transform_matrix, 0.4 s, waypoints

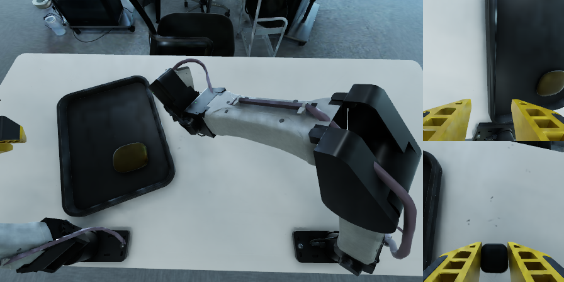R 388 78 78, 69 18 -71, 28 -96 3, 25. L 228 473 143, 10 -26 -96, 34 -90 27, 40. Camera 60 0 548, 39 0 -92, 0 -100 0
right matrix: 0.673 0.279 0.685 0.388 0.215 -0.960 0.180 0.078 0.708 0.026 -0.706 0.078; gripper: 0.025
left matrix: 0.936 0.338 0.098 0.228 0.352 -0.900 -0.256 0.473 0.002 0.274 -0.962 0.143; gripper: 0.040

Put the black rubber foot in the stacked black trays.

right matrix: 0.483 0.722 0.496 0.362 0.507 -0.692 0.513 0.219 0.714 0.004 -0.700 0.086; gripper: 0.014
left matrix: 0.936 0.338 0.097 0.227 0.352 -0.901 -0.256 0.474 0.001 0.273 -0.962 0.143; gripper: 0.041
